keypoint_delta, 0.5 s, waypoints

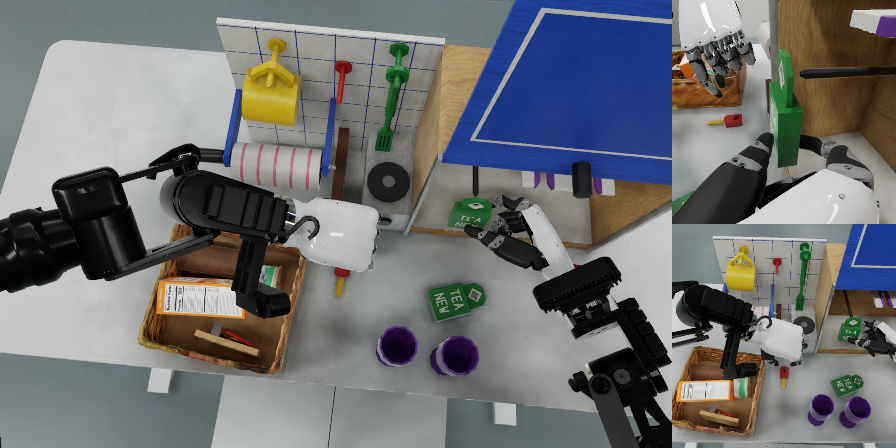R 188 647 229, -92 21 34, 34 -1 94, 15, tips -3 145 196, -4 165 211, -20 118 166, -41 124 160, -62 131 156. L 15 683 178, 6 100 -2, 99 -6 -14, 29, tips 13 119 201, 14 168 216, 27 115 170, 49 119 164, 70 124 158. Camera 757, 1 95 32, 100 -1 0

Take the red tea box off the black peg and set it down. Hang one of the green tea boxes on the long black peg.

R500500500505500514495500486t500500500i500500500m500500500r500500500 L510521501494503508482498513t500501500i500500500m500500500
